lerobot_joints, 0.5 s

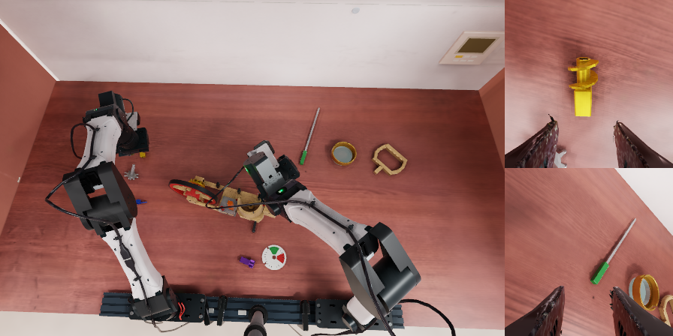R joints 39 104 64 -15 37 -7, 398 -50 122, 74 -16 -65, 32 -76 56, 37. L joints 19 133 110 -59 1 5, 458 402 54, 13 2 -99, 23 -97 1, 43. Camera 47 17 934, 38 2 -93, 4 -100 -1
{"right_j1.pos": 39.3, "right_j2.pos": 103.8, "right_j3.pos": 64.3, "right_j4.pos": -14.8, "right_j5.pos": 37.4, "right_j6.pos": -7.3, "right_grip.pos": 40, "left_j1.pos": 18.6, "left_j2.pos": 133.1, "left_j3.pos": 109.6, "left_j4.pos": -59.4, "left_j5.pos": 0.9, "left_j6.pos": 5.4, "left_grip.pos": 47}

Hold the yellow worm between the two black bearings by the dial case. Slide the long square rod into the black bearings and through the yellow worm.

{"right_j1.pos": 34.3, "right_j2.pos": 105.7, "right_j3.pos": 53.5, "right_j4.pos": 4.2, "right_j5.pos": 40.0, "right_j6.pos": 12.0, "right_grip.pos": 41, "left_j1.pos": 18.6, "left_j2.pos": 133.1, "left_j3.pos": 109.6, "left_j4.pos": -59.4, "left_j5.pos": 0.9, "left_j6.pos": 5.4, "left_grip.pos": 47}
